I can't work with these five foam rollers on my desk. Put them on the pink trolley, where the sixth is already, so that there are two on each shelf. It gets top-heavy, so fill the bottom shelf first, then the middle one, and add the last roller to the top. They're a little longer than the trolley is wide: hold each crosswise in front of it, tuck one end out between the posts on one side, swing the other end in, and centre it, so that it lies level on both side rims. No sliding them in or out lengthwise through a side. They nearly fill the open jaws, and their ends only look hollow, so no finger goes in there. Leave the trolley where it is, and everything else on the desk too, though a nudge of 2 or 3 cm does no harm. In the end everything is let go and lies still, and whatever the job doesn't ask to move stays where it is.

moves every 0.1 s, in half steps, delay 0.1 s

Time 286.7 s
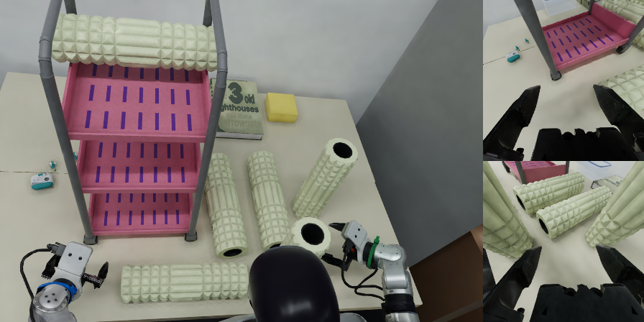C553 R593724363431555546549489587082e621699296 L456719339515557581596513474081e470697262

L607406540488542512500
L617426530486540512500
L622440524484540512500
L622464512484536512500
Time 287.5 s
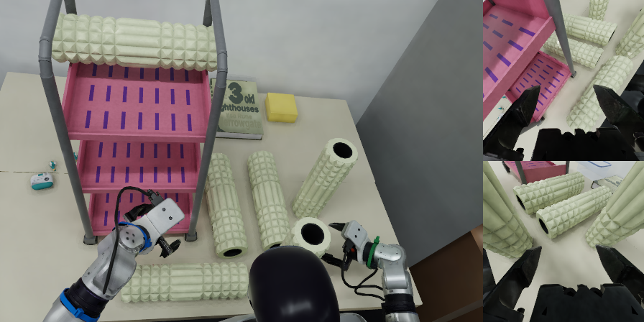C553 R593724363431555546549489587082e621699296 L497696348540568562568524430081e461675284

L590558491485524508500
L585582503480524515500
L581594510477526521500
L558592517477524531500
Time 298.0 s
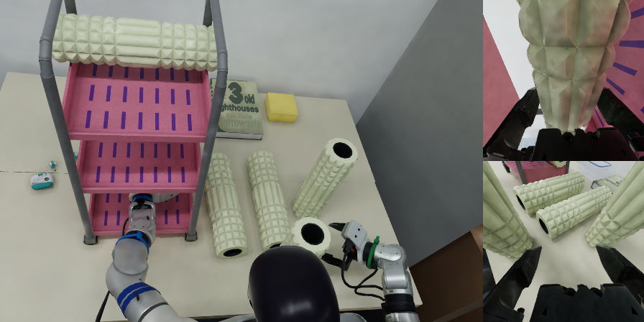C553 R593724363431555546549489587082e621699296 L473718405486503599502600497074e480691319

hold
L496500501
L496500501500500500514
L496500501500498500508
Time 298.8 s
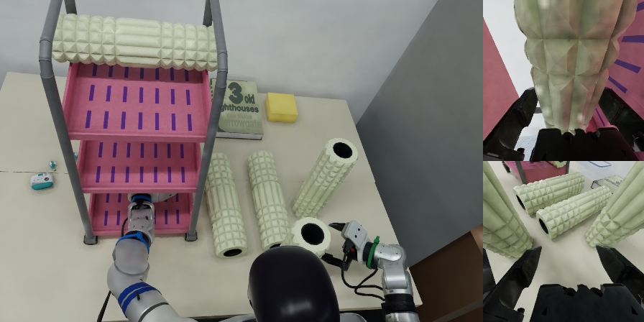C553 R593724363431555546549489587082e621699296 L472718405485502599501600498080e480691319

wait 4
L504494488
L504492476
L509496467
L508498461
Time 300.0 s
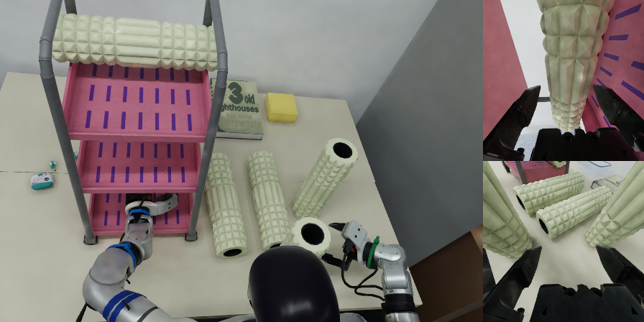C553 R593724363431555546549489587082e621699296 L473716393486505599503600496080e471686311

L568502409489510464500
L584504410488514458500
L598506414486516455500
L597506418486514455500e487510464
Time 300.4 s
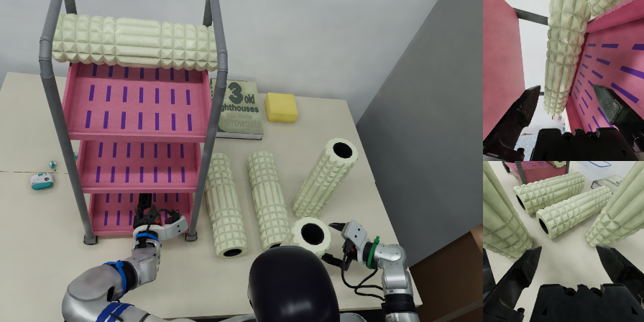C553 R593724363431555546549489587082e621699296 L484717377493515599523597487080e465682302

L598506426484516455500e492516471
L593498431486516457500
L594490439486520457500
L594498437484520455500
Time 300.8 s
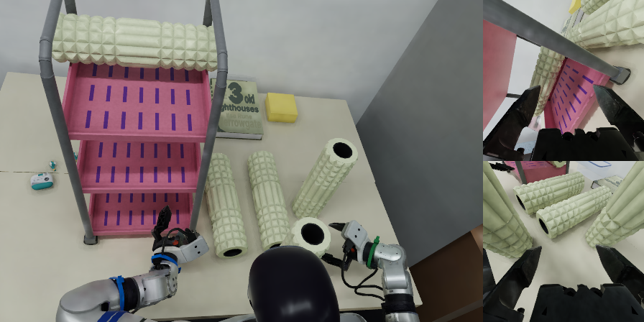C553 R593724363431555546549489587082e621699296 L500719364507526596545586474080e464684298

L591498445484520455500
L590496451484522455500
L591492459483524453500
L593492461483526453500
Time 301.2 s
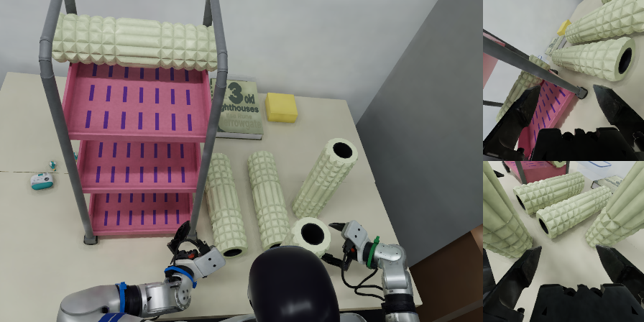C553 R593724363431555546549489587082e621699296 L515719356525531592560569460080e464686298

L597488458482530447500
L602484455480534442500
L601476448483538439500
L597474446483538439500
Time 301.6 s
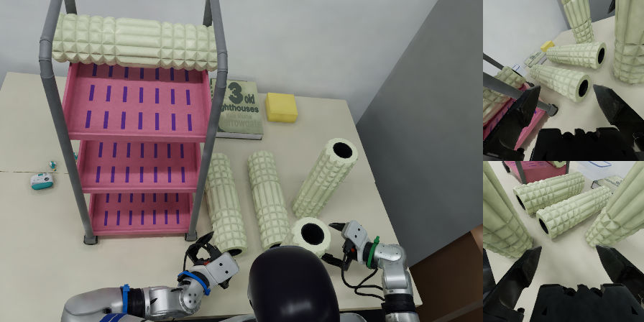C553 R593724363431555546549489587082e621699296 L532718349550529581569543442080e465690298

L586472440489536442500
L580474437488536446500
L566476437491532450500
L558476440493528454500e518546476
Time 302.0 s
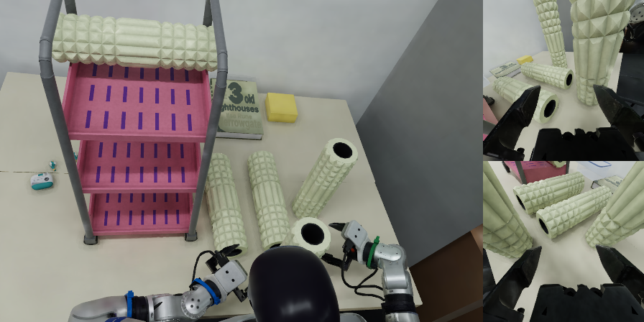C553 R593724363431555546549489587082e621699296 L546714340573515567565515425080e467696297

L544480448495522463500
L535480459498518471500
L518484476500510484500
L509490483500506490500
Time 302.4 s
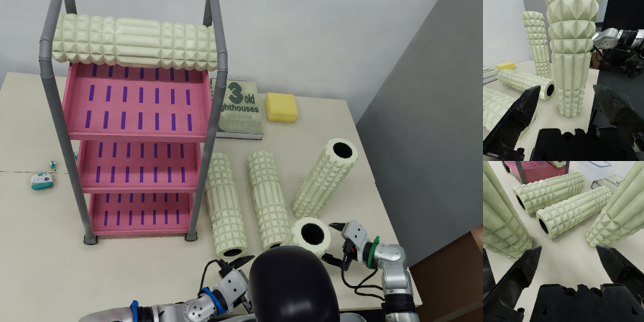C553 R593724363431555546549489587082e621699296 L553711333582501557557501418080e470702294

L504494486499502494500
L504496488
L504496488
L504494488
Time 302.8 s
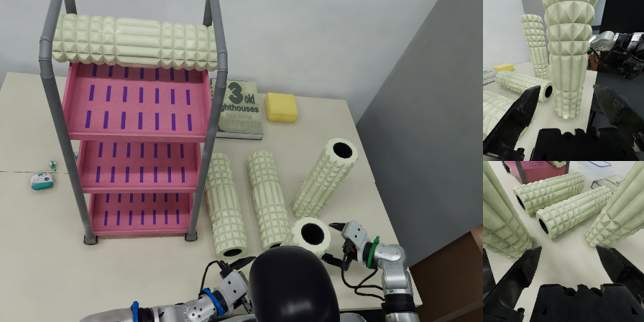C553 R593724363431555546549489587082e621699296 L554711333582500557557501418080e470703294

L503494490
L503494492
L503498496
hold
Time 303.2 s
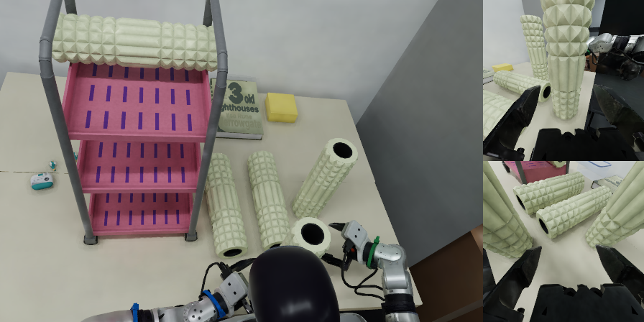C553 R593724363431555546549489587082e621699296 L554711331583499556556500417080e470703293

hold
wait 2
L522500513500498500500
L546502527500494500500
L553506536500494502500
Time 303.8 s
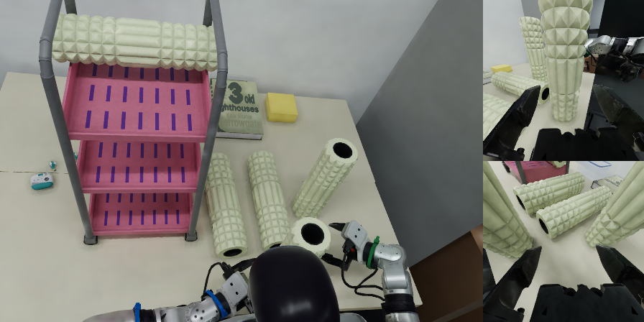C553 R593724363431555546549489587082e621699296 L557709332583497556556499417080e472705295

L543512539497490506500
L535510538499492506500
L531508533499492504500
L518506527499494504500
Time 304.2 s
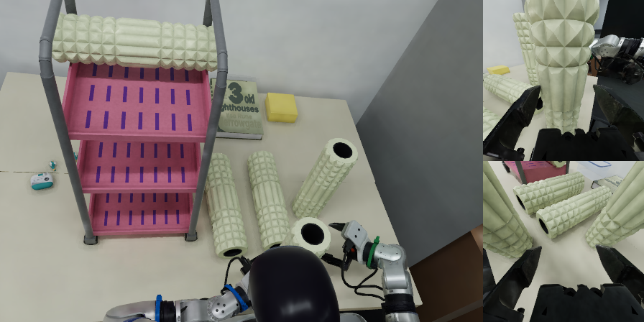C553 R593724363431555546549489587082e621699296 L566710337581497558558498419080e481710301

L515504522
L513502520
L515500518
L508502515
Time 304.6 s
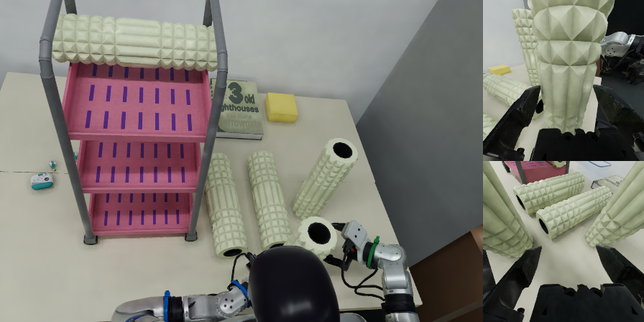C553 R593724363431555546549489587082e621699296 L569711340580499560560499420080e484712304

L508500515e514508502
L510498516e516508502
L512498516502496500500
L512500516
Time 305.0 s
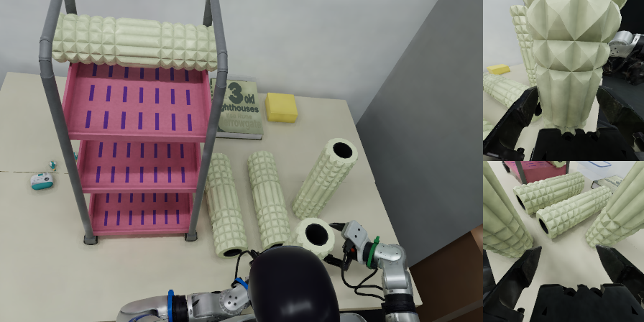C553 R593724363431555546549489587082e621699296 L571711341580499560560498420080e487713304

L508500513502498502460
L502500510502498502460
L499500508500498502460
L499500508500498502460
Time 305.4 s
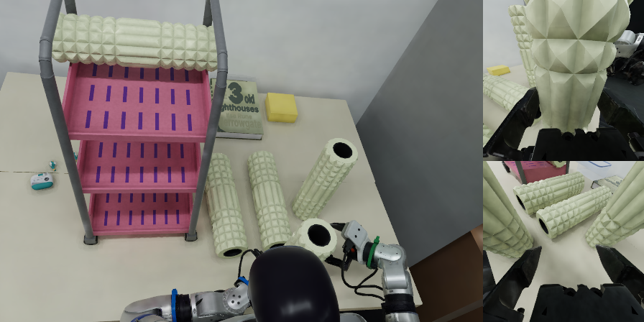C553 R593724363431555546549489587082e621699296 L572711342580499561561499420074e488713305

L499500506500498502460
L499500506502498502460
L499500506
L499500506
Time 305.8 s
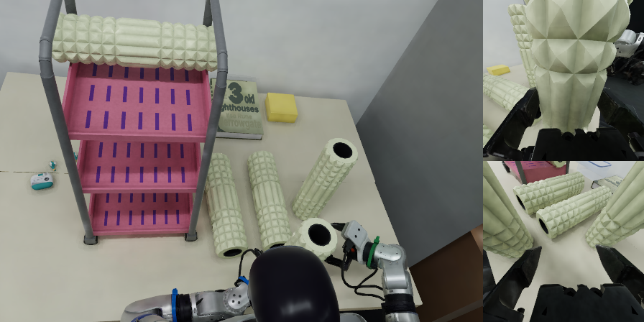C553 R593724363431555546549489587082e621699296 L572711342580499561561499420074e488713305

L497500506
L497500504
L497500504
L497500504
L497500504
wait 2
R502484514507510509500 L498482502500504498490
R506468529513520520500 L496466501502510498490
R511446548523534534500 L469434491512520502490
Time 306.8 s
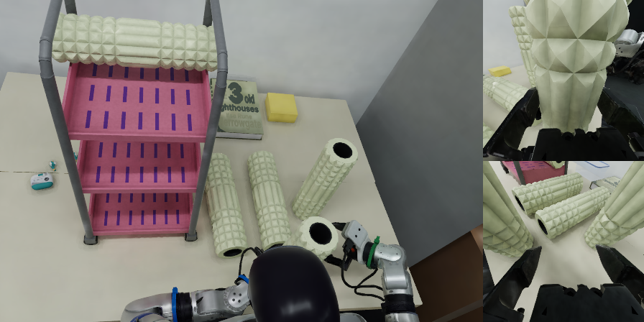C553 R594723364431553549552489585082e620700296 L572710344579500561561501421074e487712306

R514432557528540541500 L447404478522528501490
R519426560532544545500 L426396467531526507490
R524420558532542543500 L423402460533522509490
R525426550528538541500 L425420460532516513490
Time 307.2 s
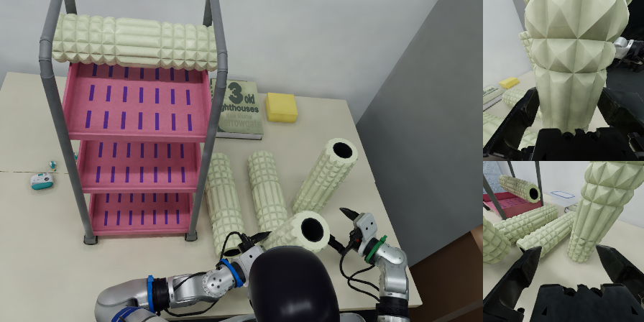C553 R596713374436527572573491568082e617706296 L559700344584501554553518417074e475700305

R522434542525534536500 L426436469534512519490
R516450531518524527500 L433458478529508523490
R511462524515518520500 L436482480522504528490
R504478513508510511500 L444502481518502529490
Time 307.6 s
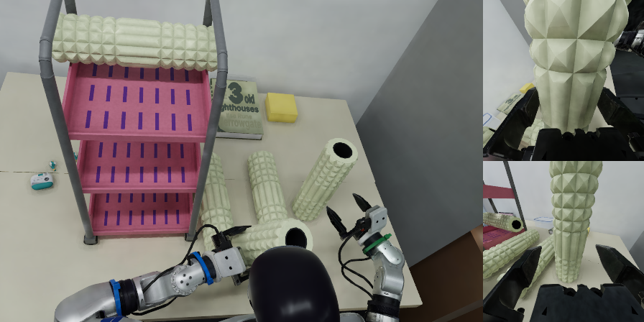C553 R600703382449505586586498551082e612710299 L544693341585508553545541421074e463683294

R497490504503504507500 L445522488513496532490
R494492501 L451534491511494534490
R494496499 L445544500510490538490
R494496499 L446544506510488538490
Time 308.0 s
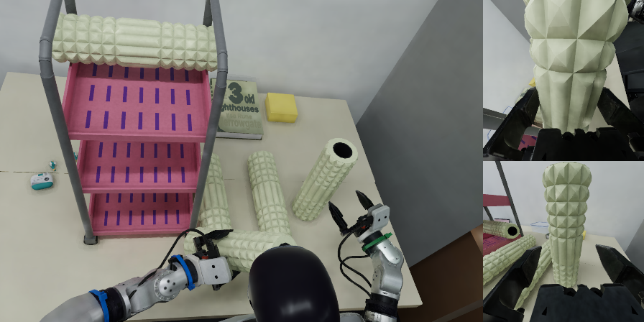C553 R600701383452501588588500548082e611711299 L533698340579522557537557427074e461673285

R494496499 L448542508511488536490
R496498499 L445540514512486538490
R498500500 L440542519514486541490
R498500502 L438538523516484541490
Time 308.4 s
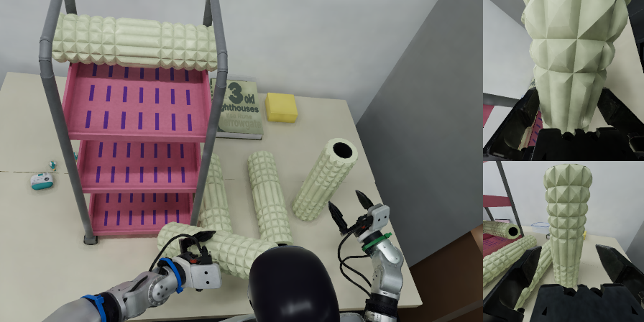C553 R600701383452501588588500548082e611711299 L523705342567535565526571435074e462668282

L438534525514484539490
L433532526514484541490
L433528526514484539490
L425528527516482541490
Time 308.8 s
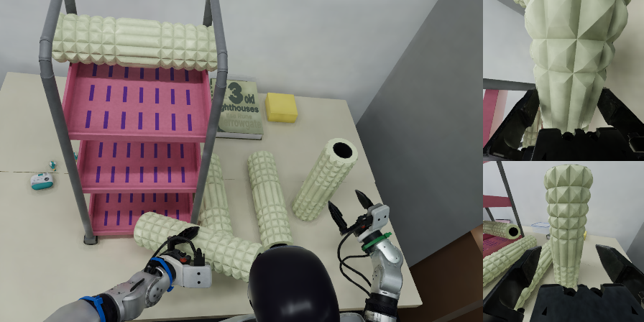C553 R600701383452501588588500548082e611711299 L513711347552542575512583445074e462667281

L421526529518482541490
L423522529518482539490
L425518527517480537490
L444512524515482524490
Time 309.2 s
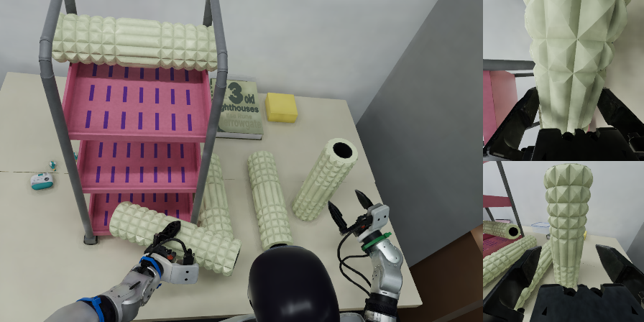C553 R600701383452501588588501548082e611711299 L500715352534543584497589455074e462668281

L454508521512484516490
L472506512507492509490
L483504504501496504490
L494504499
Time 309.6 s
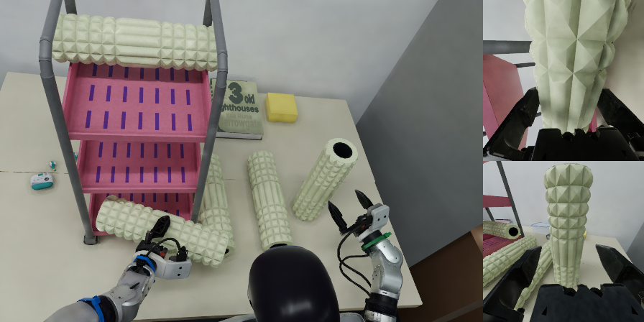C553 R600701383452501588588501548082e611711299 L494715355523540589491592461074e461670282

L496502497e499506494
L494502499
L498498502
L501486508
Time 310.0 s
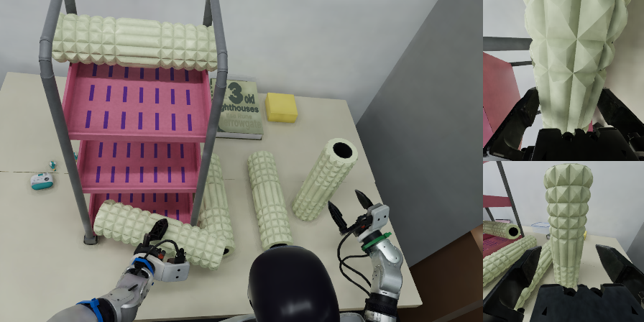C553 R600701383452501588588501548082e611711299 L493718354522542588492591458074e461671281

hold
L498504498
L496504499
L498502500
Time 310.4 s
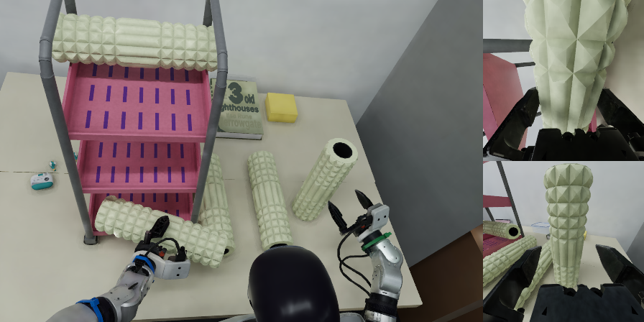C553 R600701383452501588588501548082e611711299 L493716355523540589491592461074e461671281

hold
hold
hold
hold
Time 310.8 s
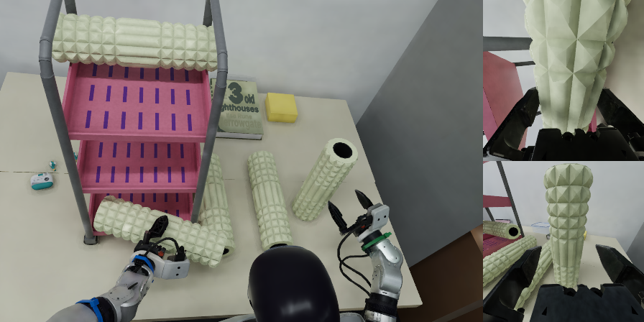C553 R600701383452501588588501548082e611711299 L493716355523540589491592461074e461671281

L503496505503512496490
L502494510507522493490
L489492521509528491490
L474492526511528494490
L457494528511522496490
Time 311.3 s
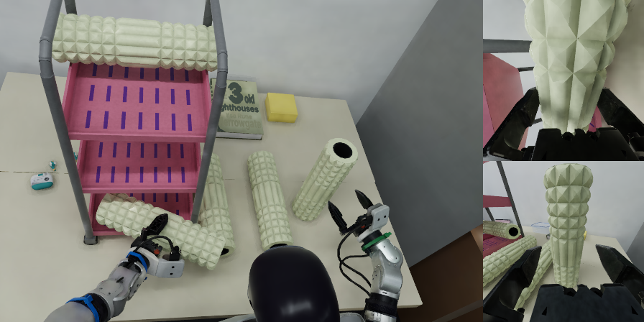C553 R600701383452501588588501548082e611711299 L492716357535537586490593464074e461671281

L445492528511514496490
L433492528511506496490
L429490528511502494490
L427488529513496494490
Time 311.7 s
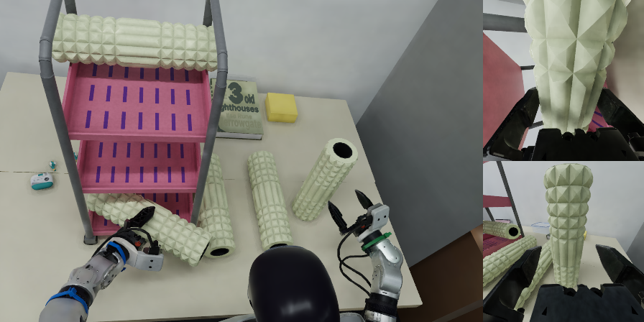C553 R600701383452501588588501548082e611711299 L484716362544531584489595470074e461675284

L425486529513490494490
L424486533515482494490
L424482537519476495490
L439482543521468493490
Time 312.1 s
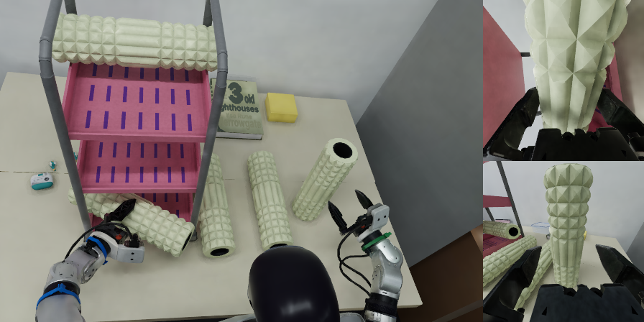C553 R600701383452501588588501548082e611711299 L474717366542526587492596474074e461680287

L450480547523462493490
L467476548525456494490
L477476545525454494490
L494478540521458495490
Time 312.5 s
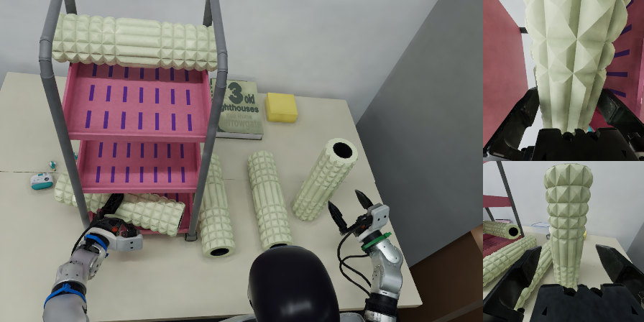C553 R600701383452501588588501548082e611711299 L467717373522515596499599485074e462686289

L505478535519462497490
L518480525516466500490
L530480519514468500490e516544513
R489498523 L541480512512476502490e518544513
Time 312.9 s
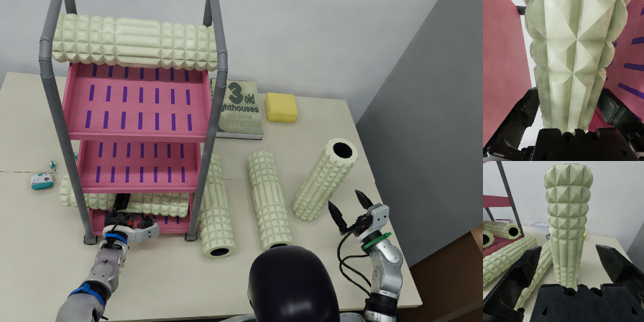C553 R600701383452501588588501548082e611711300 L469717379501507600503600493074e464691290

R475496547 L547480511510482501490
R471500556 L531486507506490503490
R476510551498504498500 L518496505502494502490
R479514543 L508506503
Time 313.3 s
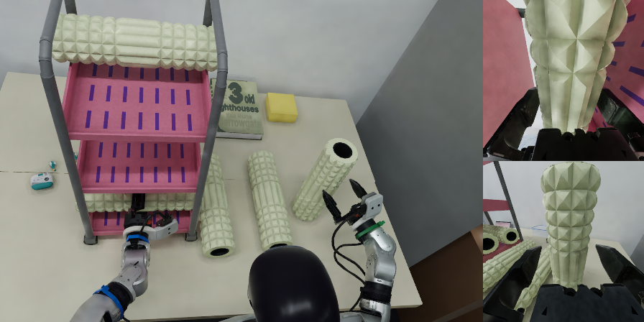C553 R596699390451499587587501549082e610710306 L476717380491504599504600496074e467698292

R480508537 L505508505500500502490
R484506526 L505506505
R487506520 L504506503
R487504518 L504504503
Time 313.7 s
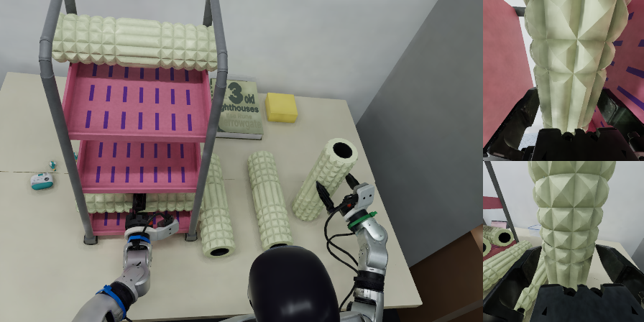C553 R593700396452500588588500548082e608710312 L476718380489504599504600497074e468699293

R487504518 L504502503
R490504513 L504502501
R490502513 L504502501
R490500515 L504502501
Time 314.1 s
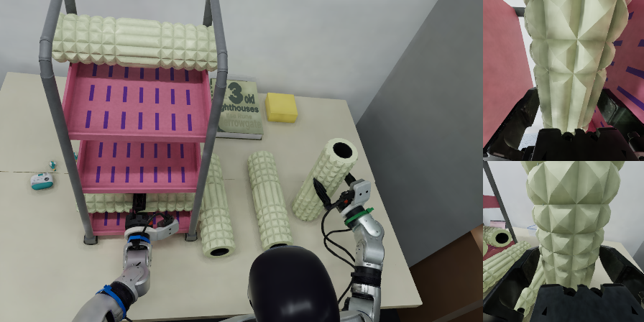C553 R592700399453500588588500547082e606709314 L476718380489504599503600497074e468699293

R487500516 L504502501
R490502515 L504502501
R491502509500500500460 L504502501498502500514
R493500505500500500460 L504502501498502500508
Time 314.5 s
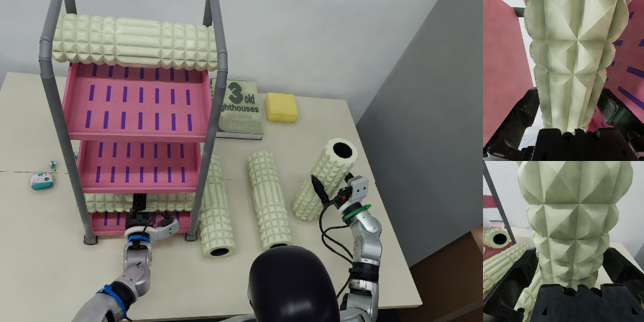C553 R590700401453500588588500547079e606709316 L476718380489504599503600497074e468699293

R493500503500500500460 L502502500498502500507
R493500503500500500460
R493500503500500500460
R493500503
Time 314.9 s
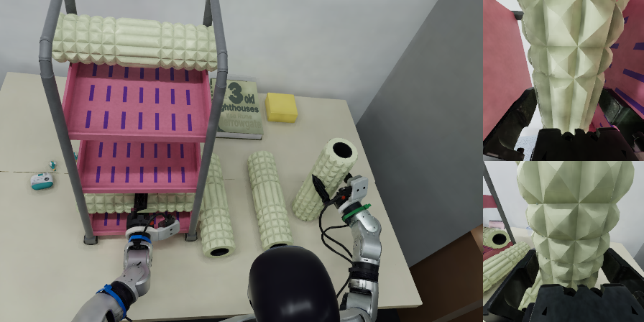C553 R590700401453500588588500547075e605709316 L477718380491505599503600495080e468699293

R494500501
R496500501
hold
hold
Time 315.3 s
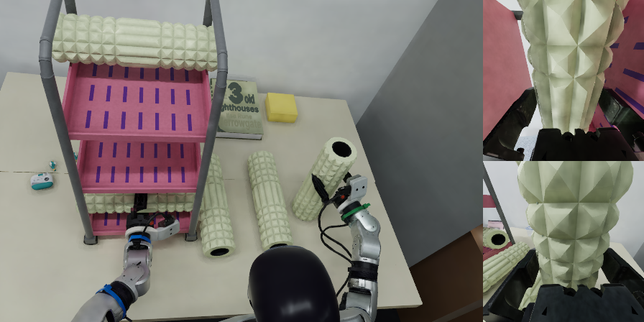C553 R590700402453500588588500547074e605709316 L477718380491505599503600495080e468699293

hold
hold
R498484498500494500490 L502496488
R498466498500490500490 L504492476
R485428480512476498490 L507494465
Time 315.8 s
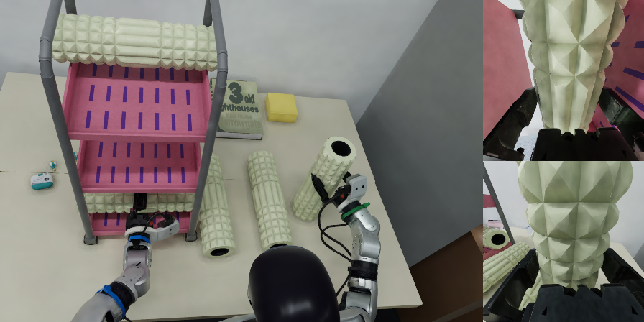C553 R590700402452502588588500548074e605708317 L477718379490505599503600495081e467698292

R477390464529468498490 L510494461
R460368445543462498490 L522488445497506493500
R447370433551460500490 L537484431492512487500
R431392421552458502490 L566468437487524476500
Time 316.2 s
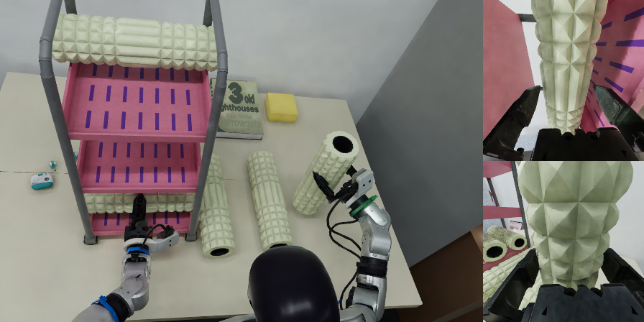C553 R584687396436493577577492563074e608705318 L478717371492508599504600492081e465695287

R424410414550458501490 L590458453487532466500
R415426404550458503490 L609450460486540461500
R410436398550456505490 L619452459484546459500
R407444391547454507490 L617450461483548463500
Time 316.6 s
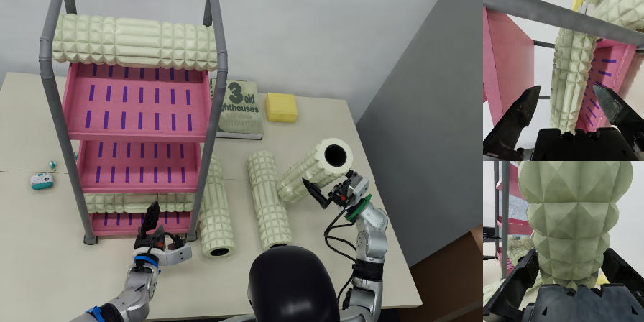C553 R570674382419474553559474577074e606707317 L492710362512516598519597482081e462687281

R410450387546454505490 L611454462485548465500
R412458384545456507490 L598454466486544470500e499484496
R415462382544456507490 L589452471486544472500e500494500
R426466388542460506490 L578442479488542474500
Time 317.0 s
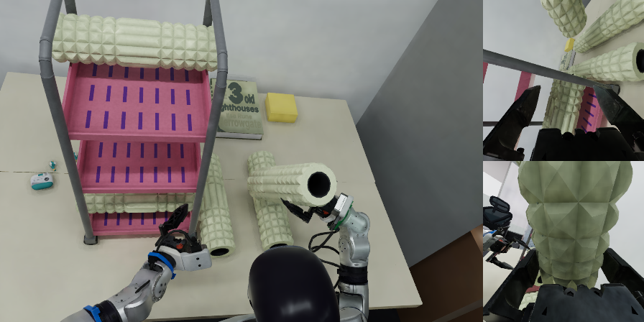C553 R556668366411463526540458581074e602711317 L508702357537519591528591470081e461681280

R437472397538464506490 L573432485488542474500
R453480420530472504490 L563424487488542474500
R466484440522480503490 L554424488486542472500
R484490469512490502490 L543426484486542472500
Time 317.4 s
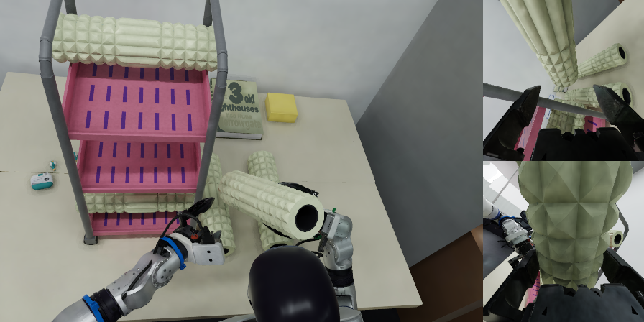C553 R543663348410458494522442578074e596713318 L523687354565516575531584456081e461680284

R494494485506496503490 L533428481488542474500
R501496496 L521440479489538478500
R503494496 L517446480491534478500
R502494498 L511462483492528483500
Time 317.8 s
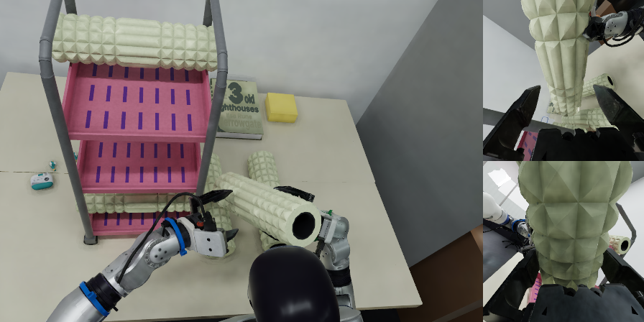C553 R542663345410458490520439577074e595713318 L529676350581510557529579445081e461681288

R502496498 L508470487494522485500
R502496500 L503484494496512489500
L500492500495506493500
L498500502497502495500
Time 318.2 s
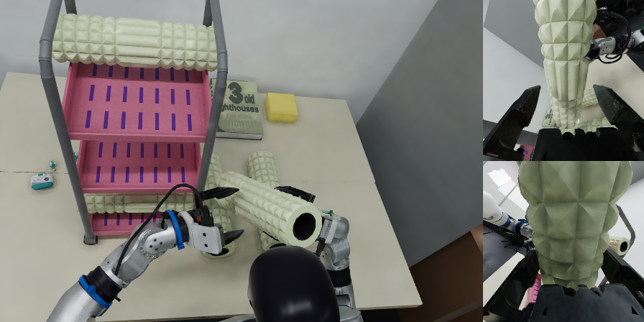C553 R542662345410457490520439576074e595713318 L531670347589505545526575440081e462682291

hold
hold
L497502504
L497502504
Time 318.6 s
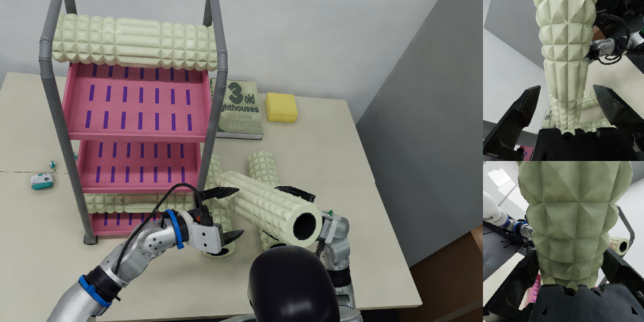C553 R542662345410457490521439576074e595713318 L531670347590504544526575439081e462683291

hold
hold
hold
hold
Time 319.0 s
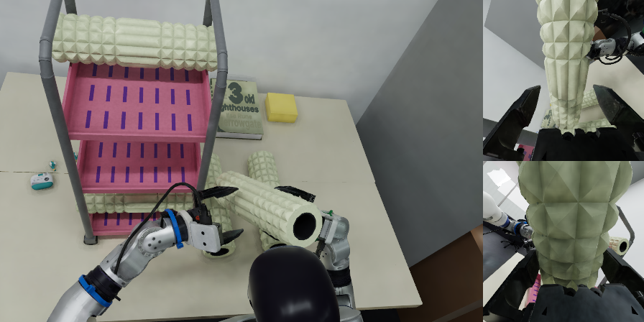C553 R542662345410457490521439576074e595713318 L531670348590504544527574439081e462683292

L517502507496500499500
L534502513494498499500
L543506521494498499500
L540510518
L524512516
